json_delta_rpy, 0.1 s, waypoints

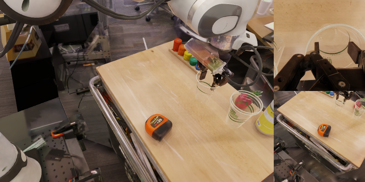R 694 -36 91, -1 -2 -100, 0 100 -2, 54. Camera 234 -357 595, 31 59 -74, 89 -46 0

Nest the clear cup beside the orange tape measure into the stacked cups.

{"arm": {"position": {"x": 2.7, "y": -0.5, "z": 71.8}, "rotation": {"roll": 0.8, "pitch": -0.4, "yaw": 0.1}, "grip": 0.63}}
